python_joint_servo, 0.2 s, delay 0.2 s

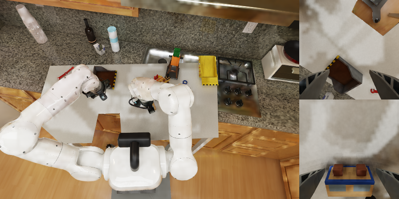R joints -131 95 120 -96 72 26 48, 407 -88 36, 8 -24 -97, 95 32 0, 86. L joints -79 -47 60 -111 -28 -13 -67, 417 207 225, 34 1 -94, -55 81 -19, 66. Camera -117 -39 1085, 48 -3 -88, -3 -100 2
right.servo_j([-2.280, 1.659, 2.092, -1.677, 1.262, 0.446, 0.845])
right.gripper.move(0.086)
left.servo_j([-1.377, -0.821, 1.042, -1.939, -0.495, -0.233, -1.173])
left.gripper.move(0.066)

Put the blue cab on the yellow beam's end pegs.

right.servo_j([-2.280, 1.657, 2.092, -1.679, 1.261, 0.446, 0.843])
right.gripper.move(0.032)
left.gripper.move(0.067)
